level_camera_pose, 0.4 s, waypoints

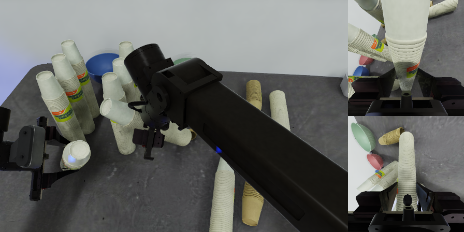R -62 403 361, -29 82 49, -14 47 -87, 46. L -232 476 311, 65 66 38, 5 46 -88, 49. Camera 607, 0 73 68, 100 0 0
R484601340471582549486547413046 L442619328565566538505546412049

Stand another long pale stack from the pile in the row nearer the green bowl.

R474601336457578546460529413034 L434619334569554548535533413038
